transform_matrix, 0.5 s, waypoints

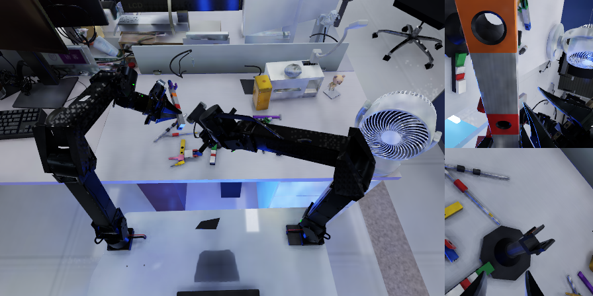R 312 6 185, 72 29 -63, 62 -66 41, 28. L 346 116 213, 3 -86 -52, 7 -51 86, 16. Camera -195 -25 835, 54 0 -84, -3 -100 -1
right matrix: 0.302 0.625 0.720 0.312 0.691 -0.664 0.286 0.006 0.657 0.411 -0.632 0.185; gripper: 0.028
left matrix: 0.997 0.069 0.034 0.346 0.064 -0.512 -0.856 0.116 -0.042 0.856 -0.515 0.213; gripper: 0.016

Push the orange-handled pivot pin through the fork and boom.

right matrix: -0.030 0.814 0.581 0.340 0.987 -0.067 0.145 -0.035 0.157 0.577 -0.801 0.149; gripper: 0.030
left matrix: 0.997 0.066 0.043 0.346 0.071 -0.510 -0.857 0.116 -0.035 0.858 -0.513 0.213; gripper: 0.000
